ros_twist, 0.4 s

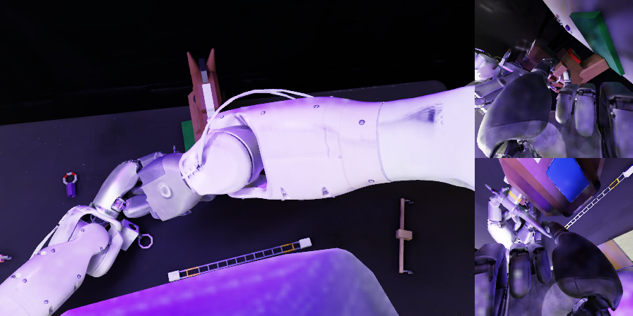R 409 82 152, 34 0 -94, 0 -100 0, 10, tips -44 -83 191, -42 -103 196, -27 -77 97, -7 -80 92, 12 -87 82. L 476 84 95, 10 -96 -26, 100 10 1, 24, tips -46 75 188, -44 112 194, -27 81 96, -7 82 90, 12 88 79. Camera 173 13 798, 42 -6 -91, -13 -99 0

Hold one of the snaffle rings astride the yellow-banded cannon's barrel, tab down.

right_twist: {linear: {x: -0.001, y: 0.001, z: 0.000}, angular: {x: 0.00, y: 0.00, z: -0.02}}
right_gripper: {position: 0.026}
right_thumb: {thumb_x: -0.003, thumb_y: 0.006, thumb_z: 0.003}
right_index: {index_x: -0.001, index_y: -0.004, index_z: 0.002}
right_middle: {middle_x: 0.000, middle_y: 0.000, middle_z: 0.000}
right_ring: {ring_x: 0.000, ring_y: 0.000, ring_z: 0.000}
right_little: {little_x: 0.000, little_y: 0.000, little_z: 0.000}
left_twist: {linear: {x: 0.000, y: 0.000, z: 0.000}, angular: {x: 0.00, y: 0.00, z: 0.00}}
left_gripper: {position: 0.027}
left_thumb: {thumb_x: 0.000, thumb_y: 0.000, thumb_z: 0.000}
left_index: {index_x: 0.000, index_y: 0.000, index_z: 0.000}
left_middle: {middle_x: 0.000, middle_y: 0.000, middle_z: 0.000}
left_ring: {ring_x: 0.000, ring_y: 0.000, ring_z: 0.000}
left_little: {little_x: 0.000, little_y: 0.000, little_z: 0.000}
